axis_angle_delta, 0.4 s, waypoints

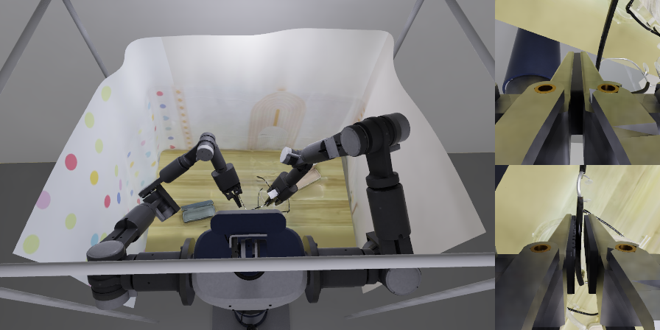R 337 -90 237, -3 35 -94, 86 48 15, 6. L 327 40 256, -37 -30 -88, 46 -88 11, 0. Camera -167 0 1419, 51 0 -86, -2 -100 -1

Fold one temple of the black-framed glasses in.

right gripper: 0.0
left position: 0.3 -0.3 -1.8; rotation: -0.81 0.56 -0.13 5.3
